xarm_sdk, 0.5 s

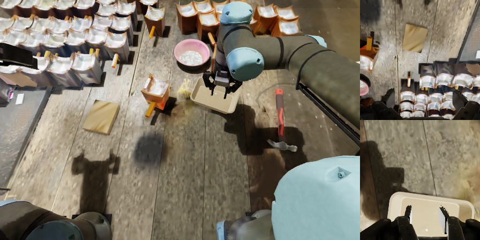R 484 -159 134, -10 -3 -99, 28 96 -6, 44. L 377 362 420, 49 0 -87, 0 100 0, 88. Camera 80 2 755, 42 -1 -91, -1 -100 1
right.set_servo_cartesian([483.5, -158.9, 133.9, -176.7, -5.1, 163.6])
right.set_gripper_position(431)
left.set_servo_cartesian([377.2, 362.2, 420.1, 179.8, 29.0, -179.9])
left.set_gripper_position(850)

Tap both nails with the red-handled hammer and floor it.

right.set_servo_cartesian([468.3, -201.7, 124.2, -176.3, -6.6, 164.5])
right.set_gripper_position(437)
left.set_servo_cartesian([377.2, 362.3, 420.2, 179.8, 29.1, -179.9])
